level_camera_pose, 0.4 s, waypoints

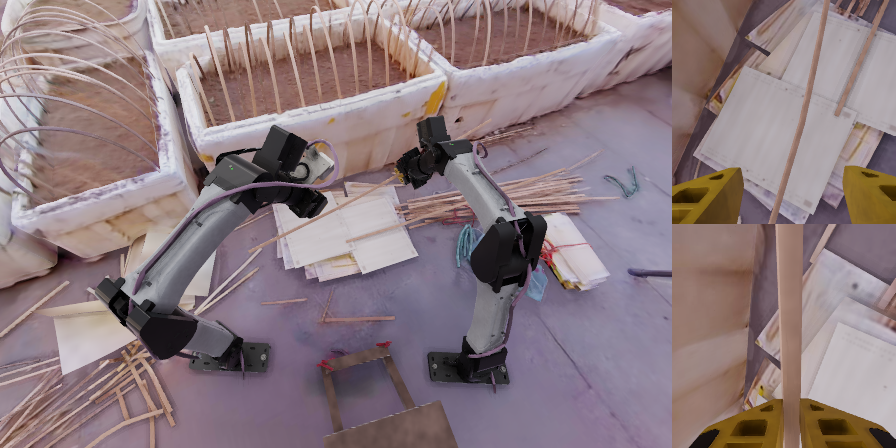R 208 644 585, -28 83 48, 49 56 -67, 7. L -50 528 410, 37 79 49, 72 9 -68, 50. Camera 832, 2 85 53, 100 -2 0
R552661396472583548549556433007 L488632352537579549572509432050

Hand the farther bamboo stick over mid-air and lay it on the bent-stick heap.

R543645391473574562555564446000 L506642364546573551561516423050
